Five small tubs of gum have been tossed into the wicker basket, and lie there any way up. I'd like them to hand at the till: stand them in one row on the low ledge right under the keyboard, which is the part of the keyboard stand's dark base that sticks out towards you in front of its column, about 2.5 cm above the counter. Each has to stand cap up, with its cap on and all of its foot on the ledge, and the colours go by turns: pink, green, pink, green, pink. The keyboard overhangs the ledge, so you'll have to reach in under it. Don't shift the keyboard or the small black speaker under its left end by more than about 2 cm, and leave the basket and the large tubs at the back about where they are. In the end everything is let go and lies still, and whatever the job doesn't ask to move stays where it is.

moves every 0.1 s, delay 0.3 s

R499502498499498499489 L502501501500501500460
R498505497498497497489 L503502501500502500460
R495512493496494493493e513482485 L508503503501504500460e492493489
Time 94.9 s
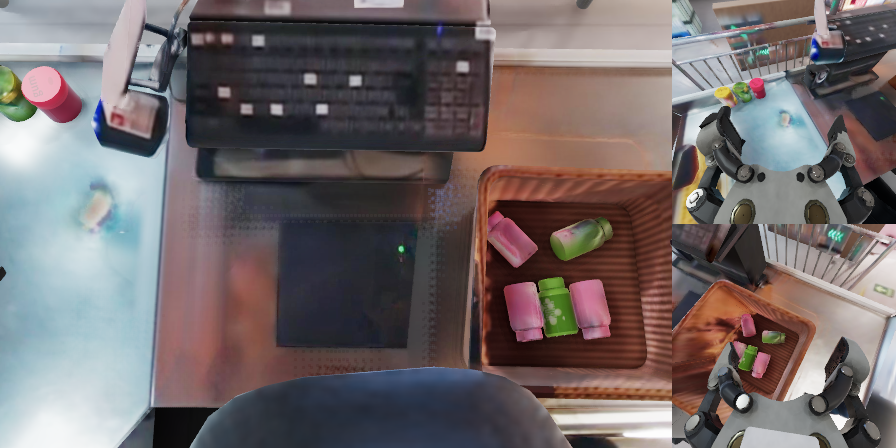C576 R611677301466558574590498543121e613685193 L390675292533528590594500465121e416694186

R492517489495490490500e517475481 L511505504501505500476e491493488
R490525484491486486500 L516512504500508500488
R488528482490484484500 L520511506501510500500
R486528482490482483500e519470493 L524512509502512500500
R487528482490481482500e522464495 L528512511503514500500
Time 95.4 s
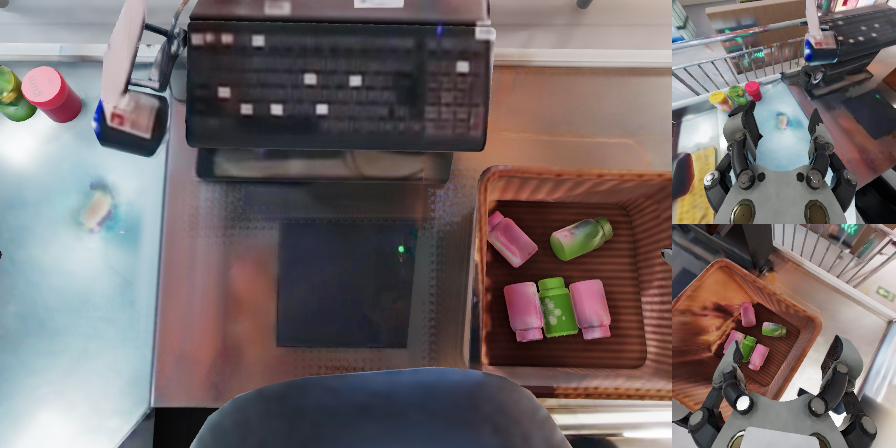C576 R609682298464566566584491554111e618678189 L393676293539526588591501460067e413691183

R489530481489480481500 L531520509501516500500
R488529482489481482500 L535525508500518501500e445448489
R488528483489481482500e518467511 L536526508500518502500
R488527483489480482500e519463515 L535525509500518502500
R488528482489480481500 L534521510501518500500e468471531
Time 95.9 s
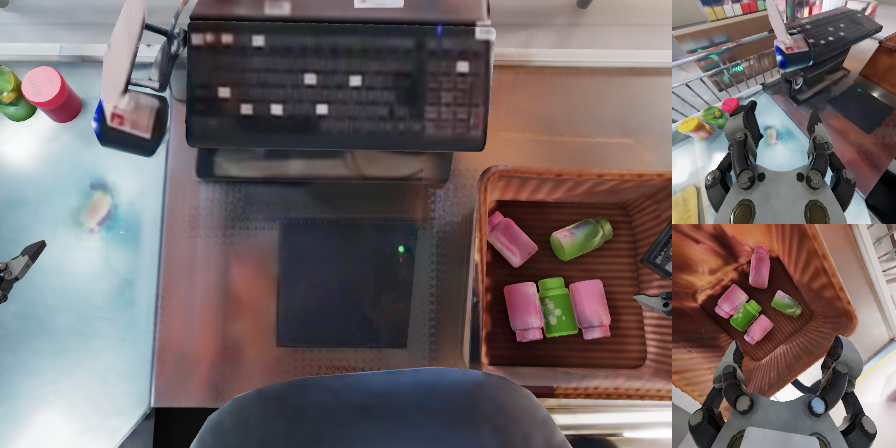C576 R603696289470586542557481580111e626665188 L407680299559520579580504440066e399680179

R488527483489480481500 L534519511502517500500
R489525485489480482500e513465534 L531519511502516501500
R491523488489480482500e511462542 L530515510502515501500e486486541
R494523490489481483500 L525513509502513501500
R496522493491483484500 L521512508502511501500
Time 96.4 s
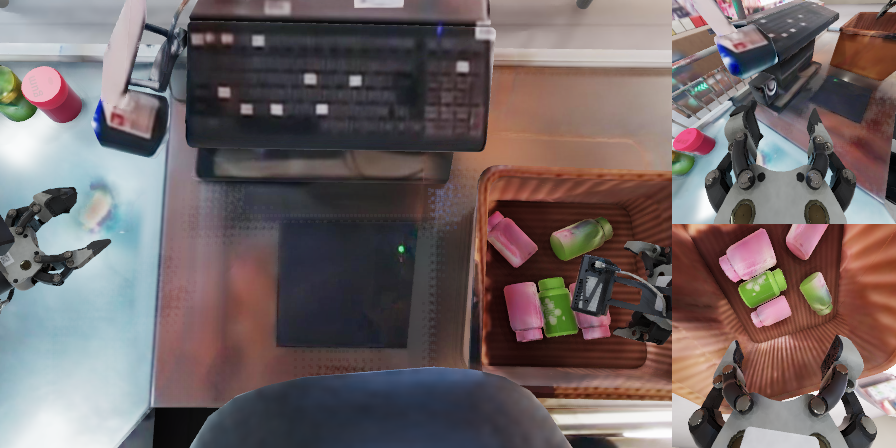C576 R599708282488597520525483595111e633652196 L423690303578518560559507420066e383666189

R499518497493487487500 L517508507502508500500e498496526
R499515498494489490500 L514506506501507500500e498495522
R501512500496494494500 L508505503500505501500
R501509499498497498500 L505502503
R501505499 L503501501
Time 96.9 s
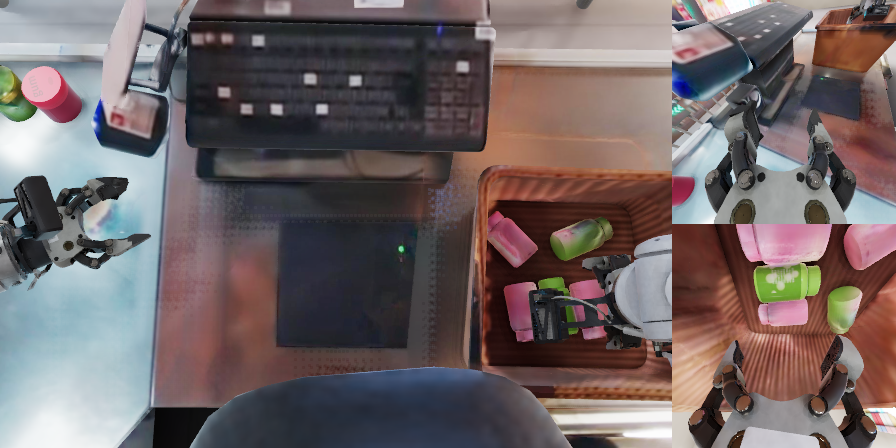C576 R596719279514599504491498600111e636637217 L436696308590516541540511409066e380662206

R500502499 L501501500e498495504
Le498494504
hold
hold
hold
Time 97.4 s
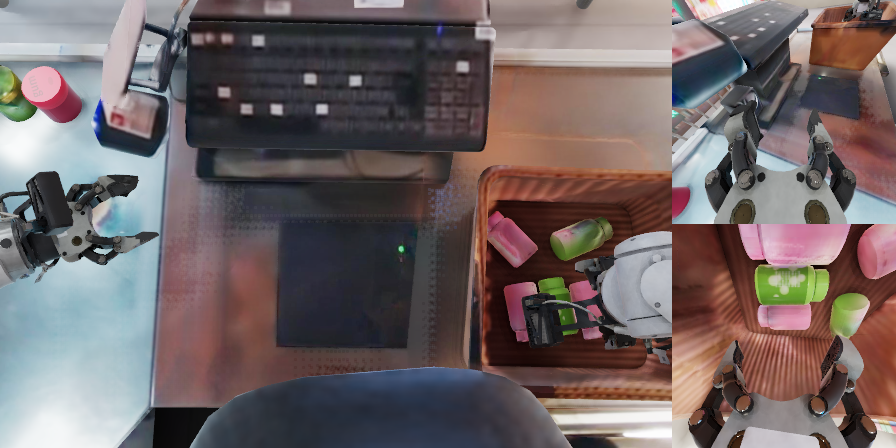C576 R596721279517599502486500599111e635635221 L438697308591516538537512408066e379661210

R501508500
R502514500
R505523498499501499500
R505529498
R506530497
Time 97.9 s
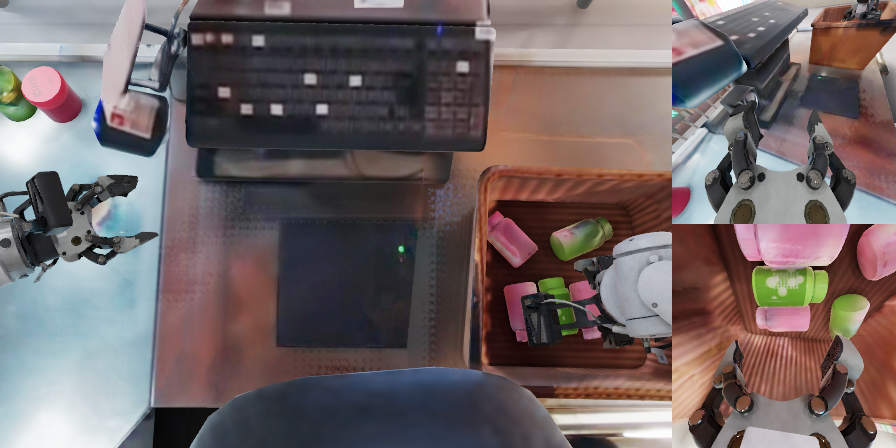C576 R596723279517599502486500599111e635635222 L438697308591517538537512408066e379661210

R506528498
R505521498
R503515498
R501508499500500500460
R501503499500500500460
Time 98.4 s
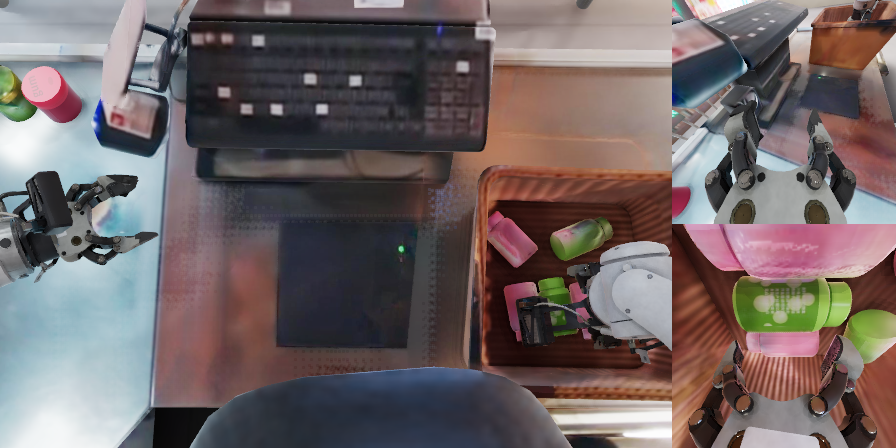C576 R599736279517598502488500599111e634635227 L438697308591517538537512408066e379661210

R501501500500500500472
R501501499500500500474e499496503
R501501499500500500474e499496503
R501500500500500499474
hold
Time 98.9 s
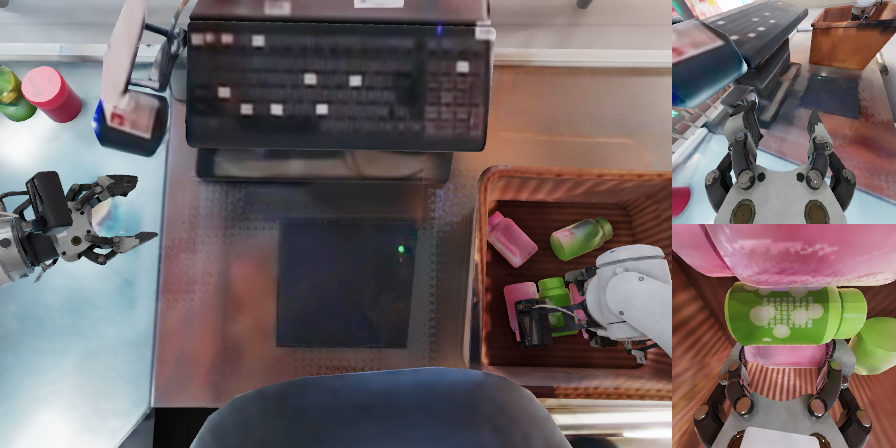C576 R599739279517598502487500599098e633635229 L438697308591517538537512408066e379661210

hold
hold
hold
R500497499 L502499499501501500500
R499492499 L505499498502502499500
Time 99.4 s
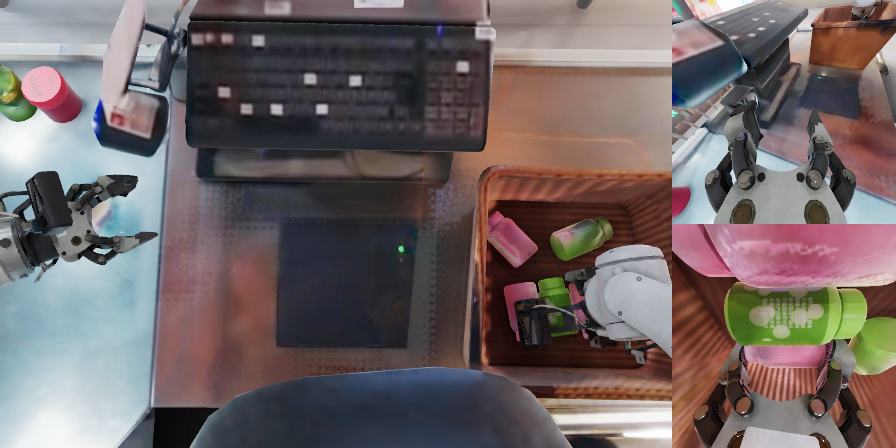C576 R599739279518598502487500599098e633634230 L438697308591517538537512408066e379661210

R494480500499501502490 L511497496504502498500
R489471501499502503490 L516496494506503497500e497493503
R481458504499505505490 L524495490507505496500e497493504
R474450504497506506490 L528495487508506497500
R465446508496508509490 L536492485511506495500
R459446508494510512490 L541491483513507493500
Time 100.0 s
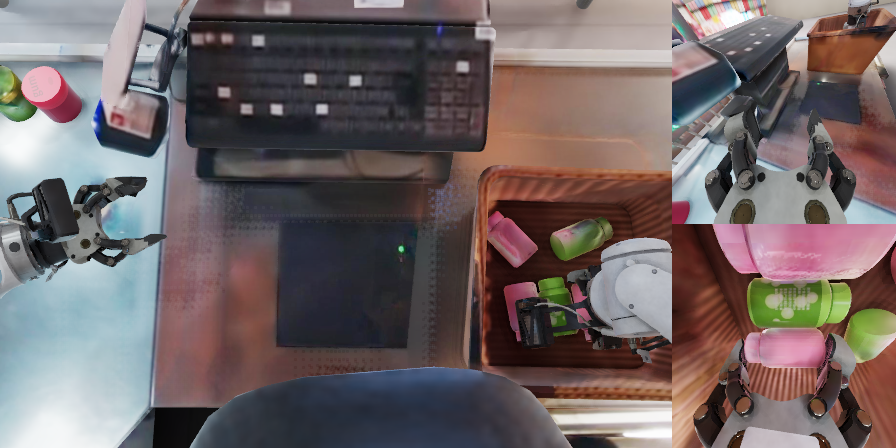C576 R596731277515599497490504599098e634632228 L442695307593510536534518408066e379661211

R455448510493513513490 L544492482513508493500
R452451511492514514490e486462522 L545491483513508493500
R451453510491514515490e483461522 L546491483513508492500
R453454510490515514490 L546491484513507492500
R449461509490515514490 L547492485512507493500
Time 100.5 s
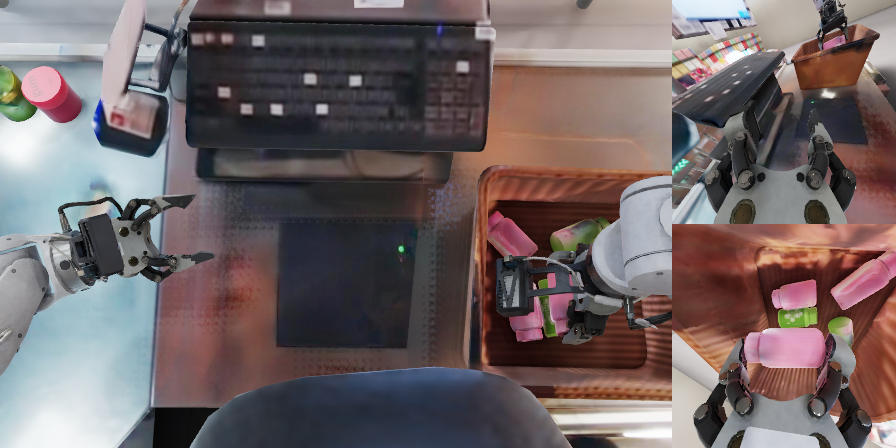C576 R575706277491598482508519598098e631624232 L461691300596494526526535410066e382666212

R445467508490515514490 L547491484512507493500
R441477506490514514490 L545491485512507493500
R439485506490513514490 L544492486512507494500
R438494504490512513490 L538493488510505495500
R438499503490511512490 L533494489509505495500
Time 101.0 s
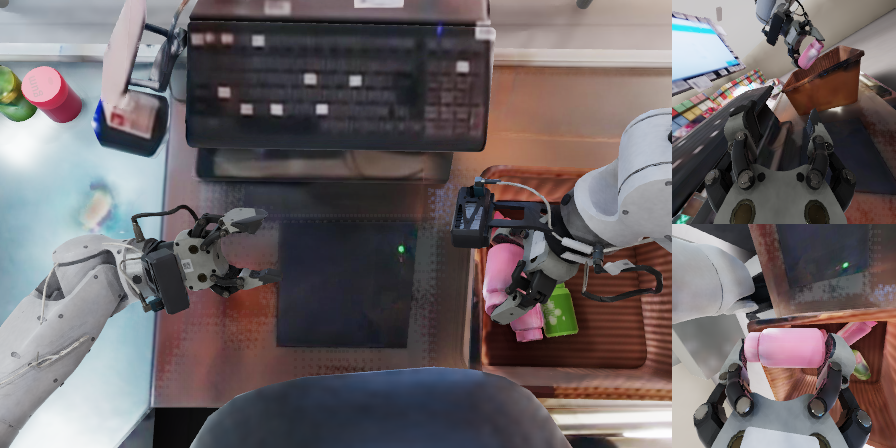C576 R550687280461587471525541588098e624612241 L482687292597479512522551417066e390675216

R448502501491509510490 L526496491507504496500
R457502501493507508490 L522496494505503497500
R471501500496504505490 L514498496503502498500
R482501499498502503490 L509498497502502499500
R492500500 L504500499
